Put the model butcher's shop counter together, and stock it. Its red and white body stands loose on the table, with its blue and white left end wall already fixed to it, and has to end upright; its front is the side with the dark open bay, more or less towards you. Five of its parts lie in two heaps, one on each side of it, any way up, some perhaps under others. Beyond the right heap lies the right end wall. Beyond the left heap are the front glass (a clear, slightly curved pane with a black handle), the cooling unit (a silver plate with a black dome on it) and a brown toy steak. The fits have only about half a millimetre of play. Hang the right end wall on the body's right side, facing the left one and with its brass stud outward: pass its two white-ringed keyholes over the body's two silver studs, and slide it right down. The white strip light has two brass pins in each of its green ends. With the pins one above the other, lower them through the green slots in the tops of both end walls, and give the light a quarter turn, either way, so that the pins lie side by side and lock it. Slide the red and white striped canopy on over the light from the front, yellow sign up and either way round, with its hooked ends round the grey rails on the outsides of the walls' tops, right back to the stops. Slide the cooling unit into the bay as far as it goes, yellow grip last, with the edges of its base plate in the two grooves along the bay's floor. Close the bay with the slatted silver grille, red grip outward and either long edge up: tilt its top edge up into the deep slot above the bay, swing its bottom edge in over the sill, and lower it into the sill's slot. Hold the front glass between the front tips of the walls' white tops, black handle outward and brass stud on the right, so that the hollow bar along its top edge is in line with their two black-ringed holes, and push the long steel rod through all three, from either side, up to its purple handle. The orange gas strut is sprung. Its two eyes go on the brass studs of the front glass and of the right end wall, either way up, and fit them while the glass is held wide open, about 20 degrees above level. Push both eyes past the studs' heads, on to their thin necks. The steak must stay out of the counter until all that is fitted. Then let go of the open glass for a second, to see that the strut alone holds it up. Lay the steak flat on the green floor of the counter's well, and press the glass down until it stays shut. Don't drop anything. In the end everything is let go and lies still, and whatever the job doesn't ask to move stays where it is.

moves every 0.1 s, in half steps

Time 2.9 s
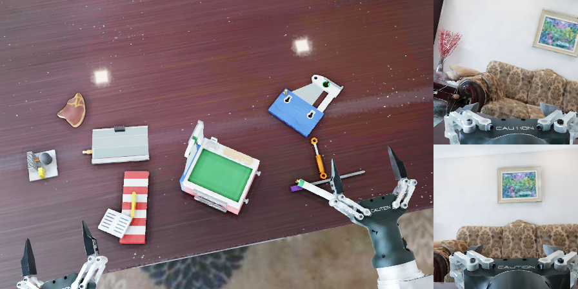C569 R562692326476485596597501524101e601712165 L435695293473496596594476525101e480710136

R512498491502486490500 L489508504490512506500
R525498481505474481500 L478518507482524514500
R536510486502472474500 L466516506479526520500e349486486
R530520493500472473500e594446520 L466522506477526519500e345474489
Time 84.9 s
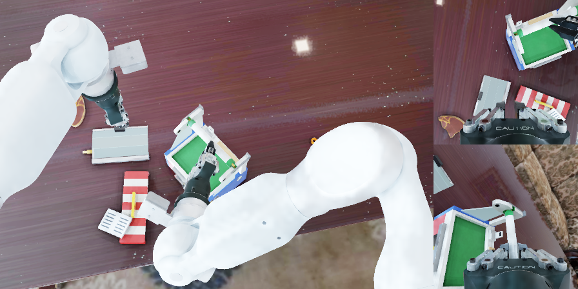C569 R498743347517551584545420539015e551644302 L454729352508600504534501406016e416640267

hold
hold
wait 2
R500500502503500505490
R501498504508498510490
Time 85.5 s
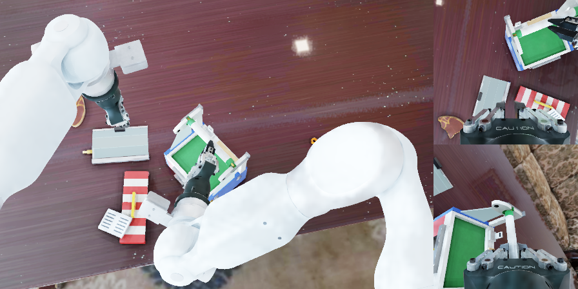C569 R497742347516550585547421538015e551644302 L454729352509600504534500406016e416640267

R502504500508498510490
R505510497507500506490
R505512497
R503512497
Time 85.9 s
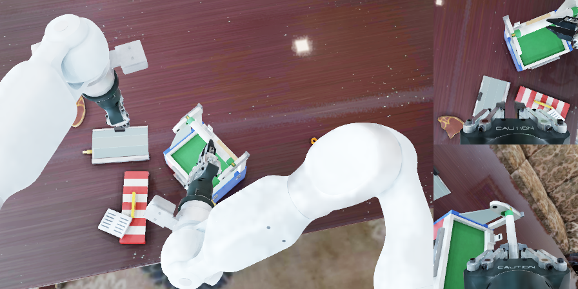C569 R497743348513547587550421536015e551645302 L454729352509600504534500406016e416640267

R503510497
R503506497
R503504497
R503504497
R503504497
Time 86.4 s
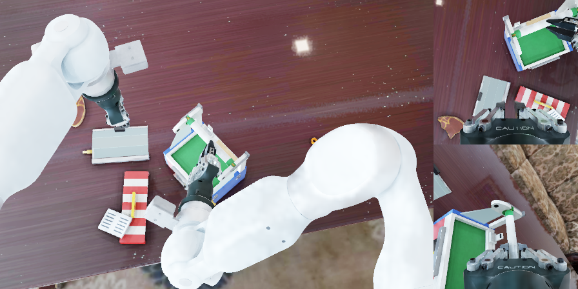C569 R497744348513548587550421536015e551646302 L454729352509600504534500406016e416640267

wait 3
R500506498498500501490
R500510498497500505490
R500508500
hold
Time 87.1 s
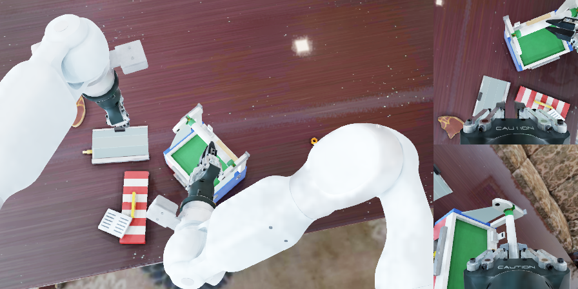C569 R498745348512549587552423536015e553646303 L454729352509600504534500406016e416640267

hold
hold
R499502498487500511490
R497502497478500524490
R500500498475500529490
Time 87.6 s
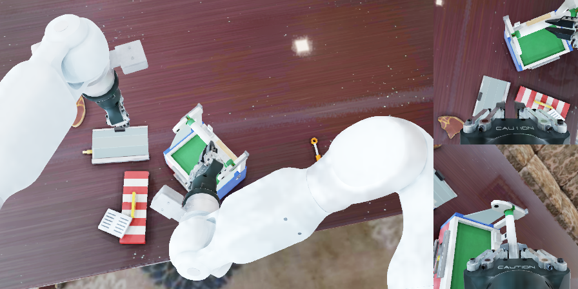C569 R497745348506558582560432543015e560643304 L454729352509600504534500406016e416640267

R501500496473500529490e593492505
R499500496473500529490e596500502
R499502496475500529490
R499502496475500529490
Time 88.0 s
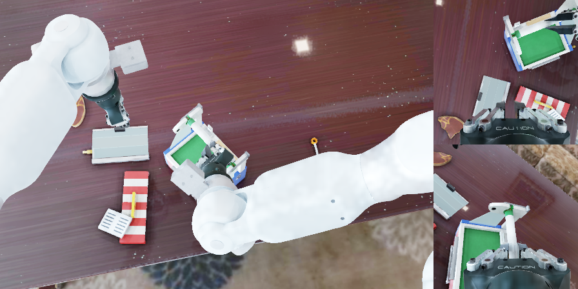C569 R497745348493571570572455553015e579642303 L454729352509600504534500406016e416640267

R499500496473500529490
R499500496473500529490
R501500496475500527490e580512482
R499500496475500527490e577518479
